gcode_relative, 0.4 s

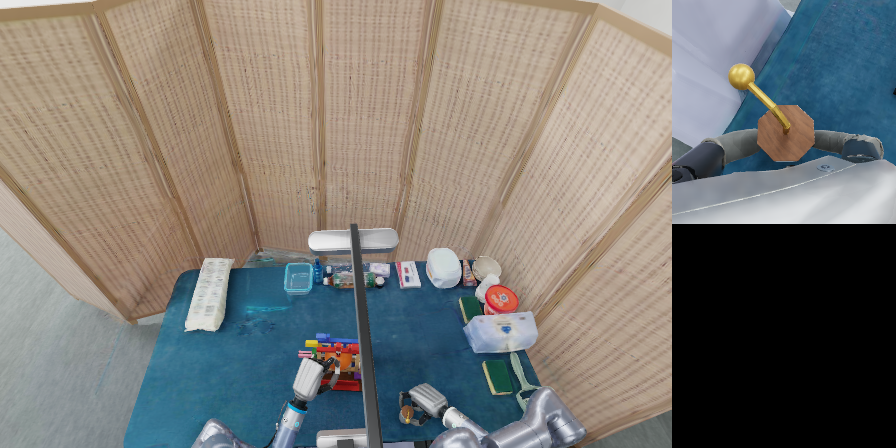R 210 -215 45, -29 60 -75, 90 44 1, 36, tips -12 97 121, -23 133 135, -28 81 85, -45 83 78, -63 85 72. L 303 2 193, 29 -90 -33, 66 -5 75, 13, tips -6 95 114, 14 114 144, 16 84 79, 34 90 74, 51 88 66. Camera -97 30 1247, 69 -3 -72, -4 -100 0

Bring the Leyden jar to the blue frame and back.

T1 G91 G1 X0.3 Y-0.4 Z-4.8 A0.0 B0.0 C0.0 S0.0
T2 G91 G1 X0.0 Y0.0 Z0.0 A0.2 B-0.1 C0.1 S0.0
